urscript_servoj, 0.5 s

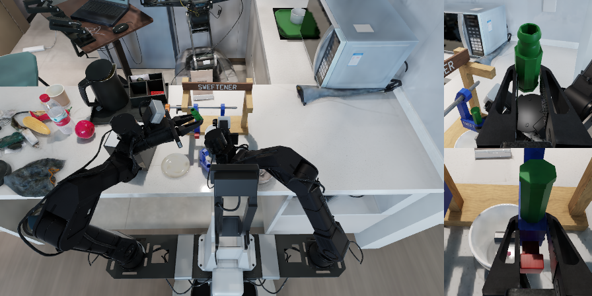R joints 53 128 -79 -20 -50 22, 413 14 146, 94 1 -34, 1 -100 1, 21. L joints -24 81 -44 -48 -45 -4, 272 92 372, 38 -92 11, -92 -38 -2, 18. Camera -172 32 904, 55 -2 -84, -1 -100 1
servoj([0.9208, 2.2355, -1.3747, -0.3577, -0.8667, 0.3799]) # right
rq_move(203) # right
servoj([-0.4144, 1.4171, -0.7633, -0.8437, -0.7785, -0.0784]) # left
rq_move(209) # left

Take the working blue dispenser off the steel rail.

servoj([0.8437, 2.1149, -1.1270, -0.5276, -0.8023, 0.3262]) # right
rq_move(255) # right
rq_move(255) # left
